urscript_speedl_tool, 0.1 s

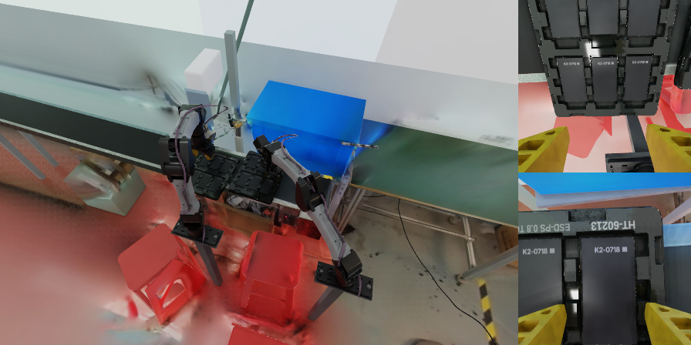R 73 976 814, 17 88 44, 93 1 -37, 57. L -256 853 781, -1 100 -1, 94 0 -35, 57. Camera 1023, 0 78 62, 100 0 0

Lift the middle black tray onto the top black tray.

speedl(in_tool([0.033, 0.001, -0.053, 0.10, 0.11, 0.04]), a=5) # right
rq_move(98) # right
speedl(in_tool([0.000, 0.000, 0.000, 0.00, 0.00, 0.00]), a=5) # left
rq_move(100) # left
